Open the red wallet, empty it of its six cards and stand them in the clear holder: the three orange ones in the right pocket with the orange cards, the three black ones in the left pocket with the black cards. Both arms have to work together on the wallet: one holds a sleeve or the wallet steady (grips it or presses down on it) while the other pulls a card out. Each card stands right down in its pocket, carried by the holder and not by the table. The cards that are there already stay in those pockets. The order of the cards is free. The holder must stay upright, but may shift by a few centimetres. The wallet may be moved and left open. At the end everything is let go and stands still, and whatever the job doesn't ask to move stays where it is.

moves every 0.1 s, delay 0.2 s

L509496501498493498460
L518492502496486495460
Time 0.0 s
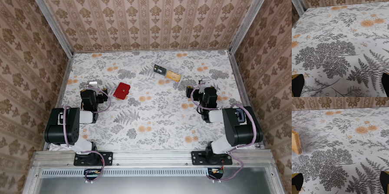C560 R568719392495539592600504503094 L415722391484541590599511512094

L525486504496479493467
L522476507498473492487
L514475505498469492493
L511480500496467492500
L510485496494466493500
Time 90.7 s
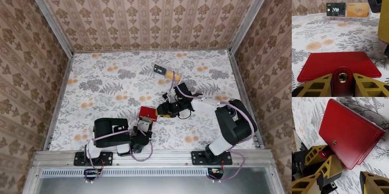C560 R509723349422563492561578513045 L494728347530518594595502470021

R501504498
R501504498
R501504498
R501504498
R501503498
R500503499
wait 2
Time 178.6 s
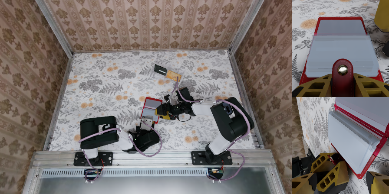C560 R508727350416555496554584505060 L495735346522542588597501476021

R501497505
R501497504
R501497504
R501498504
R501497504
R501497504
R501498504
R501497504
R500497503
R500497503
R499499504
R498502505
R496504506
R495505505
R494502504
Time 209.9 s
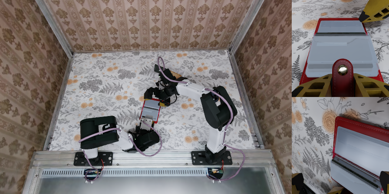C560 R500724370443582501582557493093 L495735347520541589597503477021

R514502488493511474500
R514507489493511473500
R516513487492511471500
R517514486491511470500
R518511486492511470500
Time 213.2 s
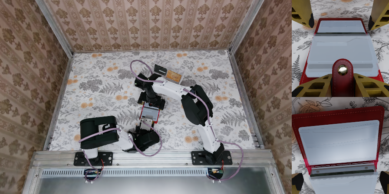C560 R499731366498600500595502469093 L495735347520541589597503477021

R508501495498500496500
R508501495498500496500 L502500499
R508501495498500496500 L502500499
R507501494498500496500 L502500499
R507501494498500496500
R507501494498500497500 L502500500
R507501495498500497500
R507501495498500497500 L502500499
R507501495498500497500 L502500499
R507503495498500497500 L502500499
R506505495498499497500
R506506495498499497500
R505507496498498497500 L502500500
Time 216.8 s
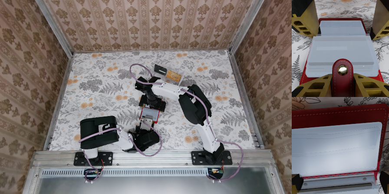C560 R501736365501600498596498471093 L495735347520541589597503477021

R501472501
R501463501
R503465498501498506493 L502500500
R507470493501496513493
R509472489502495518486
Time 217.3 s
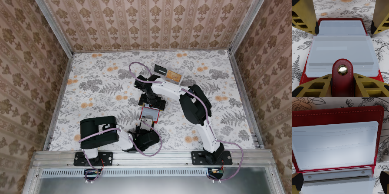C560 R500733365502600498596498473092 L495735347520541589597503477021

R503465493505495525486 L502500499
R497462501508495529486 L502500499
R494464503508494531486 L502500499
R492466502508493531489 L502500500
R491467501508493531495
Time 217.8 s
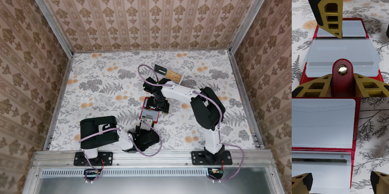C560 R507730358489599496597510480068 L495735347520541589597503477021

R491466501509493532500 L502500499
R490464501509493532500 L502500499
R490466502509492533500 L502500499
R489469503510492533500
R490472503510491533500
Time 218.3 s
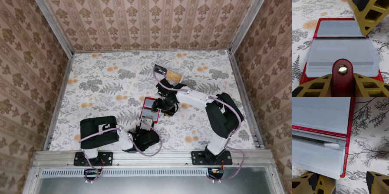C560 R511728354464593497593535486060 L495735347520541589597503477021

R490471503510491533500
R488469505511491532500
R488467505512491531500 L502500500
R488466506512492528500
R489466506512493528500
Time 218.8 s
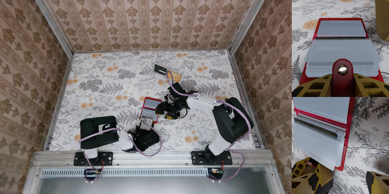C560 R513730350441581495581558492060 L495735347520541589597503477021

R491467506512493528500 L502500499
R492468505511493526500 L502500499
R491467507511494521500 L502500499
R489466509511495517500
R490468509510497514500
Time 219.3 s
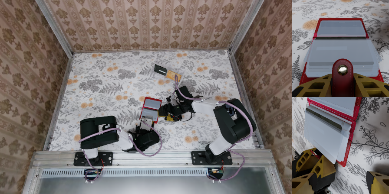C560 R513730348427568494568574497060 L495735347520541589597503477021

R492471508508498512500
R493472508507498510500
R494472508507499510500
R494472508507499510500
R494472508507499510500
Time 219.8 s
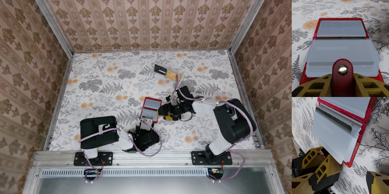C560 R512728349423564494564577501060 L495735347520541589597503477021

R494472508507499510500
R494472508507499510500
R494473508507499510500 L502500500
R495476507506499508500
R496484505504499506500 L502500500
R497489503502499504500 L502500499
R498490503502499503500 L502500499
R498491504502500503500 L502500499
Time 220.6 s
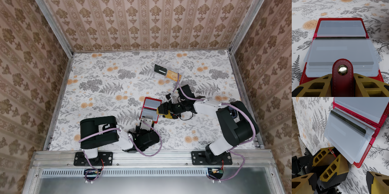C560 R511724350420560496560580505060 L495735347520541589597503477021

R498491504502500503500 L502500499
R498491504502500503500
R498491504502500503500
R498491504502500503500
R498491503502500503500
R498493503
R498494502
R499497502
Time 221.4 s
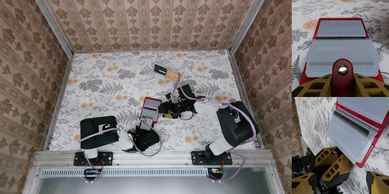C560 R511723350419558496558581505060 L495735347520541589597503477021

R499497502
R499497502
R500497502
R500497502
R499497502
R499498501
R499498501
R499498501
R499498501
R499498501
R497502503
R492512505501500502500
R488521507501500504500
R488527505499500503500
R493525500497500501500
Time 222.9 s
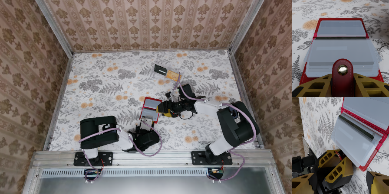C560 R510722352417556499556583508060 L495735347520541589597503477021

R495515497
R496509497
R497510494
R498512493496499499500
R499512492496499498500
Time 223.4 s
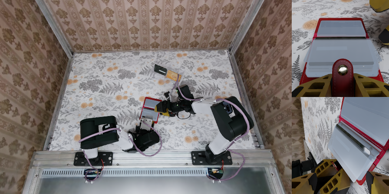C560 R508725355415553500553584510060 L495735347520541589597503477021

R499513492495499498500 L502500500
R499513492495499498500
R499513492495499498500
R499513492495499498500 L502500499
R500513492495499498500 L502500499
R499513492495499498500 L502500499
R500512492496499498500
R500511493496500498500
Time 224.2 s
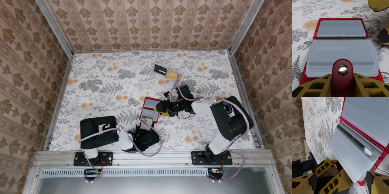C560 R508725355415553500553584510060 L495735347520541589597503477021

R500511493497500498500
R500510494497500498500
R500509495497500498500
R500509496497500498500
R500509496497500498500
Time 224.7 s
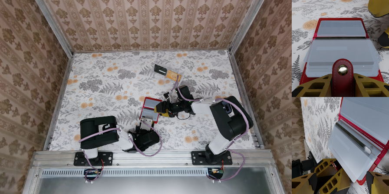C560 R508726354415553499553584509060 L495735347520541589597503477021

R500509496497500498500
R500509496497500498500
R500509496497500498500
R501508496
R501506497 L502500500
R501504498
R501503499
R501503499 L502500499
R501503499 L502500499
R501503500 L502500499
R501503500
R501503499
R501503499
R501503500
R501503500
R501503499
R501486501500500499515 L502500499
R501470502500500499515
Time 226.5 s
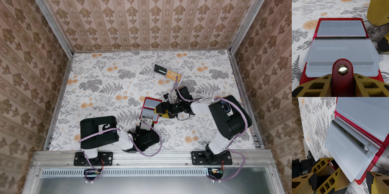C560 R507728353416554498554584507060 L495735347520541589597503477021

R499469505499502493527
R495469509501504488519
R495478509500506482510
R498489507497508478500
R502492508496509475500
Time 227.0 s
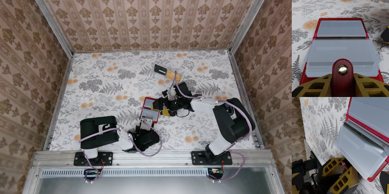C560 R505721354418558498557582507093 L495735347520541589597503477021

R504492509496510474500
R505495509496511473500
R507500507495511472500
R509508506494511471500
R510511507494511472500
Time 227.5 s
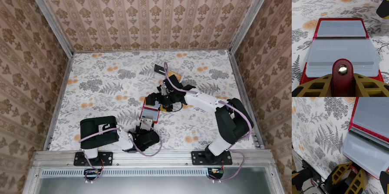C560 R501715358434575501575566501093 L495735347520541589597503477021

R510512507495511472500
R510512507496511472500
R510510507496510472500
R511508507497510472500 L502500500
R512507507497510471500
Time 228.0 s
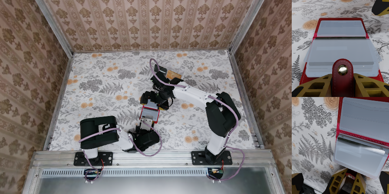C560 R498718360456590501589544491093 L495735347520541589597503477021

R514507506497510471500
R515507505497510471500 L502500499
R517507504496510470500 L502500499
R520510501497508475500 L502500499
R522512497498505481500 L502500500
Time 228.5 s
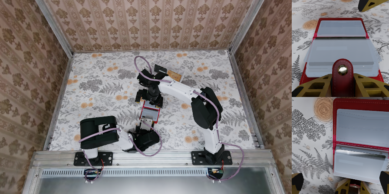C560 R493720365479598501596521482093 L495735347520541589597503477021

R524509494498504486500
R521509496499503489500
R519511496499502490500 L502500499
R519514496499501490500 L502500499
R516513498500501491500 L502500499
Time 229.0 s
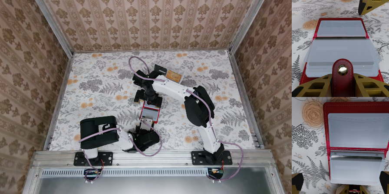C560 R494723365489599500597510478093 L495735347520541589597503477021

R514514499501501492500
R513514500501501492500 L502500500
R513513500501501492500
R512509501501501493500
R512508500501501492500 L502500499
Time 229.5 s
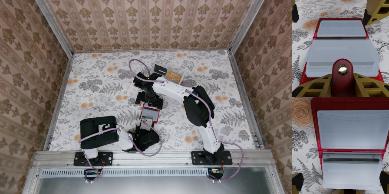C560 R495726364491600499597508477093 L495735347520541589597503477021

R513507500501501492500 L502500499
R513507500501501492500 L502500499
R513507500501501492500
R513507500500501492500
R513507499500501492500
R513507499500501492500
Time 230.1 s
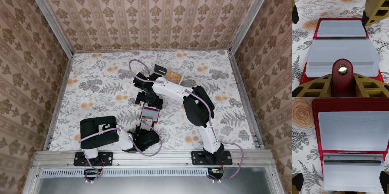C560 R495727364491600499597508477093 L495735347520541589597503477021

R513506499500501492500
R513506499500500492500
R513506500500500492500
R513506500500500492500
R513506499500500492500
R513505500501500493500 L502500500
R513505500501500493500
R513505500501500493500 L502500499
R513504500501501493500 L502500499
R513504500501500493500 L502500499
R512503499500500493500
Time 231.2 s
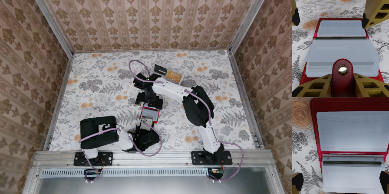C560 R495728364492600499597508477093 L495735347520541589597503477021

R511503499500500494500
R510503499500500494500
R510504499500500494500
R510506499500500494500
R510507499500500494500
R510508499500500494500
R510509499500500495500
R509510499500500495500
R509510500500500495500 L502500500
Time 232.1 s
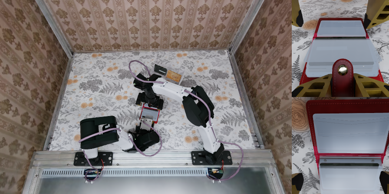C560 R496728364493600500597507477093 L495735347520541589597503477021

R508509501500500496500
R508509501500500496500
R509510501500500495500 L502500499
R508508501500500495500 L502500499
R508507501500500495500 L502500499
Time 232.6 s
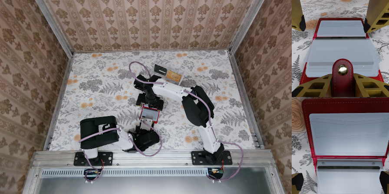C560 R496730364493600500597507477093 L495735347520541589597503477021

R509506500500500495500 L502500499
R509506500500500495500
R509505500500500495500 L502500500
R509505500500500495500
R509505500500500495500
R509505500500500495500 L502500499
R509505500500500495500 L502500499
R509505500500500495500 L502500499
R508505500500500496500
R508504499499500496500
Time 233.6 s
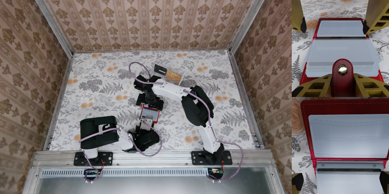C560 R497731364494600500597506477093 L495735347520541589597503477021

R506502499
R504500499
R504500499
R504499499
R504499499
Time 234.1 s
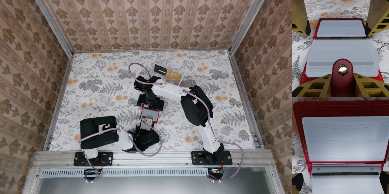C560 R498732364496600501597504477093 L495735347520541589597503477021

R504499499
R504499499
R504499499
R504499499
R503499499 L502500499
R502499500
hold
R500498501
R500498501
R499498502
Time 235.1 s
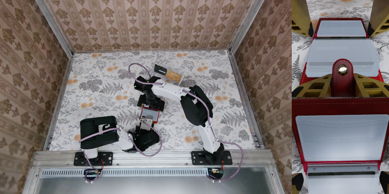C560 R499733364498600499597502477093 L495735347520541589597503477021

R499498502
R499498502
R499499502
R499501502
R499503502
R499504502
R499505503
R499506503
R499505503
R498504503
R498503503
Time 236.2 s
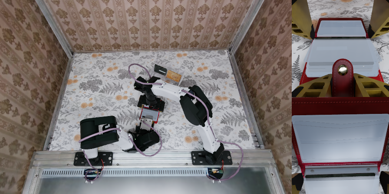C560 R499734363499600499597501477093 L495735347520541589597503477021

R498503502 L502500500
R498503503
R498503502
R498503503 L502500499
R498503503 L502500499
R497503503 L502500499
R497503503 L502500500
R497503503
R498503503 L502500500
R498503503 L502500499
R498502502 L502500499
R498501502 L502500499
R498501502
R498501503
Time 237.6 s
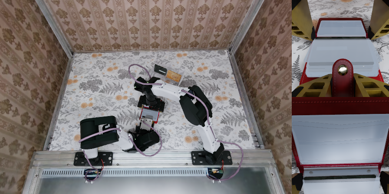C560 R499734363499600499597501477093 L495735347520541589597503477021

R498502503
R498502502
R499502502
R499502502
R499502502
R499502502
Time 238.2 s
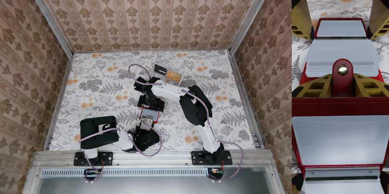C560 R498734364498600499597502477093 L495735347520541589597503477021

R499501502 L502500500
R499501502
R499501502 L502500500
R499501502 L502500499
R499501502 L502500499
R499501502 L502500499
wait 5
R501500500500499500495
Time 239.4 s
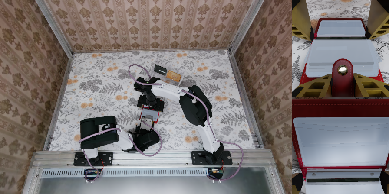C560 R498735364497600500597502477093 L495735347520541589597503477021

R501500500500499500495
R500500500500499500490 L502500500
R500499500500500500490 L502500500
R500499500500500500490
R500499499500500500490 L502500499
R500499499500500500495 L502500499
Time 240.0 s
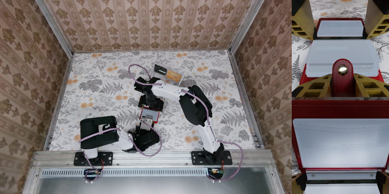C560 R498735364497600500598503478084 L495735347520541589597503477021

R500499499500500500495 L502500499
R500499499500500500495 L502500500
R500499499500500500505
L502500499
L502500499
L502500499
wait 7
L502500500
R501498503
R502497506
R502496508 L502500499
R503495511 L502500499
R503495514 L502500499
R503495516
